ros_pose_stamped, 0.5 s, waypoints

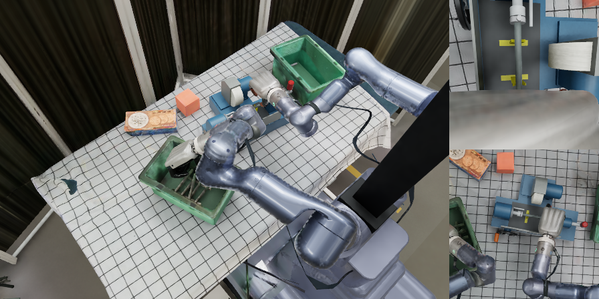R 505 -112 159, 21 8 -97, 96 -18 20, 29, tips -13 94 119, -28 118 143, -27 72 89, -41 85 76, -54 84 63. L 426 258 148, -18 -16 -97, 74 63 -24, 23, tips 0 99 112, 18 122 135, 22 85 85, 38 88 75, 62 88 84. Camera -26 490 1081, 41 -34 -85, -63 -77 0
right_pose: {position: {x: 0.5052, y: -0.1124, z: 0.1588}, orientation: {x: 0.761, y: 0.639, z: 0.109, w: 0.037}}
right_gripper: {position: 0.0292}
right_thumb: {thumb_x: -0.0127, thumb_y: 0.0936, thumb_z: 0.1190}
right_index: {index_x: -0.0284, index_y: 0.1184, index_z: 0.1432}
right_middle: {middle_x: -0.0272, middle_y: 0.0717, middle_z: 0.0886}
right_ring: {ring_x: -0.0410, ring_y: 0.0845, ring_z: 0.0763}
right_little: {little_x: -0.0543, little_y: 0.0839, little_z: 0.0628}
left_pose: {position: {x: 0.4261, y: 0.2582, z: 0.1476}, orientation: {x: -0.418, y: -0.900, z: 0.112, w: 0.047}}
left_gripper: {position: 0.0230}
left_thumb: {thumb_x: 0.0005, thumb_y: 0.0993, thumb_z: 0.1115}
left_index: {index_x: 0.0178, index_y: 0.1219, index_z: 0.1355}
left_middle: {middle_x: 0.0219, middle_y: 0.0851, middle_z: 0.0848}
left_ring: {ring_x: 0.0376, ring_y: 0.0882, ring_z: 0.0749}
left_little: {little_x: 0.0621, little_y: 0.0880, little_z: 0.0844}

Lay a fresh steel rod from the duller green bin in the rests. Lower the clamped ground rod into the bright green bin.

right_pose: {position: {x: 0.5150, y: -0.0657, z: 0.1288}, orientation: {x: 0.753, y: 0.642, z: 0.140, w: 0.036}}
right_gripper: {position: 0.0261}
right_thumb: {thumb_x: -0.0129, thumb_y: 0.0930, thumb_z: 0.1198}
left_pose: {position: {x: 0.4262, y: 0.2583, z: 0.1476}, orientation: {x: -0.418, y: -0.900, z: 0.112, w: 0.047}}
left_gripper: {position: 0.0206}
left_thumb: {thumb_x: 0.0005, thumb_y: 0.0992, thumb_z: 0.1117}
left_index: {index_x: 0.0178, index_y: 0.1220, index_z: 0.1355}
